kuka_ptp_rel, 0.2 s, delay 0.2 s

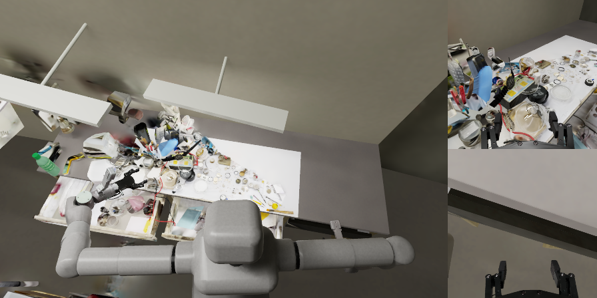R joints 18 89 -108 -94 78 -30 -16, 139 -536 -81, 52 -11 -85, 8 -98 18, 64. L joints -5 93 38 -74 -84 -25 -65, 406 428 204, 58 -75 -31, -79 -61 0, 68. Camera -112 37 1357, 50 -1 -87, -3 -100 0

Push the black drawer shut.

R: PTP_REL {A1 0.01, A2 0.07, A3 0.04, A4 0.03, A5 0.11, A6 0.07, A7 0.19}
R: GRIP(70.0)
L: GRIP(69.0)
